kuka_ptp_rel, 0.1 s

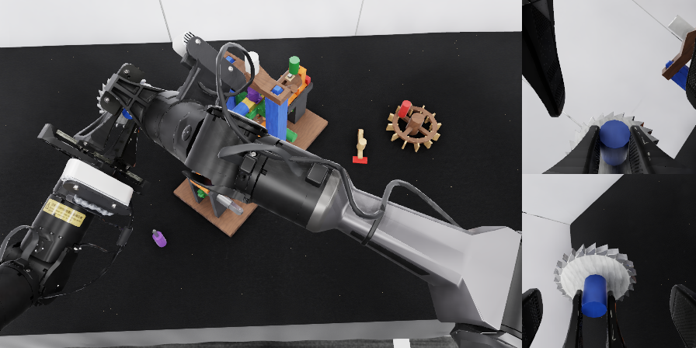R joints 59 110 -110 -29 46 99, 332 132 269, 66 49 -57, -15 -65 -74, 88. L joints -17 72 -23 13 -57 43, 335 167 251, 88 -45 18, -16 -62 -77, 20. Camera 2 -3 704, 47 0 -88, -4 -100 -2

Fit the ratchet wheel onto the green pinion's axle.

R: PTP_REL {A1 0.24, A2 0.48, A3 -0.40, A4 -0.31, A5 0.00, A6 0.86}
R: GRIP(88.8)
L: GRIP(0.0)
